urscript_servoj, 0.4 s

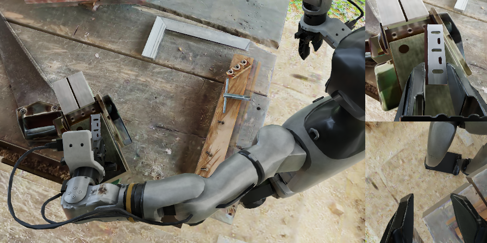R joints -119 -54 126 14 29 -79 74, 206 -136 138, -32 -9 -94, -21 98 -2, 39. L joints -80 115 -110 51 -92 -3 -82, 202 442 186, 77 -28 -57, -33 -94 1, 22. Camera -51 355 828, 31 -15 -94, -44 -90 0
servoj([-2.0800, -0.9365, 2.2051, 0.2498, 0.4978, -1.3779, 1.2986]) # right
rq_move(133) # right
servoj([-1.4023, 2.0086, -1.9113, 0.8836, -1.6063, -0.0436, -1.4340]) # left
rq_move(188) # left

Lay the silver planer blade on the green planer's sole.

servoj([-2.0760, -0.9370, 2.2099, 0.2501, 0.4825, -1.3780, 1.2926]) # right
rq_move(130) # right
servoj([-1.3824, 1.9827, -2.0523, 0.9175, -1.7316, -0.1111, -1.4255]) # left
rq_move(138) # left
